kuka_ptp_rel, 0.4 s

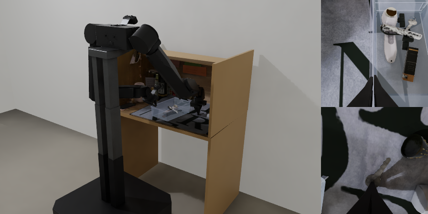R joints -32 20 37 -51 -34 0 65, 610 -244 15, 13 2 -99, 25 -97 2, 0. L joints -6 2 -45 92 -6 41 -51, 418 -9 73, 62 -4 -79, -7 -100 -1, 1. Torso joints 17. Base. Camera -1096 -1337 795, 72 61 -34, 65 -76 0

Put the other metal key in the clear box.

R: PTP_REL {A1 -3.34, A2 -2.57, A3 0.07, A4 4.72, A5 -0.08, A6 -2.91, A7 5.69}
R: GRIP(36.0)
L: GRIP(0.2)
